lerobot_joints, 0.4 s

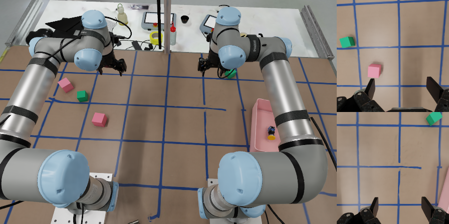R joints 94 -88 84 -91 -92 3, 521 -221 370, 5 -3 -100, 1 -100 3, 78. L joints -91 -89 -90 -86 94 -2, 510 247 356, 8 6 -99, 0 -100 -6, 88. Camera -81 -37 1095, 48 1 -88, 4 -100 1
{"right_j1.pos": 93.7, "right_j2.pos": -87.9, "right_j3.pos": 84.0, "right_j4.pos": -90.6, "right_j5.pos": -92.4, "right_j6.pos": 3.2, "right_grip.pos": 88, "left_j1.pos": -91.3, "left_j2.pos": -89.2, "left_j3.pos": -89.9, "left_j4.pos": -85.7, "left_j5.pos": 93.7, "left_j6.pos": -1.6, "left_grip.pos": 99}

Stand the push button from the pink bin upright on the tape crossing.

{"right_j1.pos": 79.7, "right_j2.pos": -103.4, "right_j3.pos": 109.7, "right_j4.pos": -108.4, "right_j5.pos": -93.7, "right_j6.pos": -7.9, "right_grip.pos": 75, "left_j1.pos": -91.3, "left_j2.pos": -89.2, "left_j3.pos": -89.9, "left_j4.pos": -85.7, "left_j5.pos": 93.7, "left_j6.pos": -1.6, "left_grip.pos": 99}
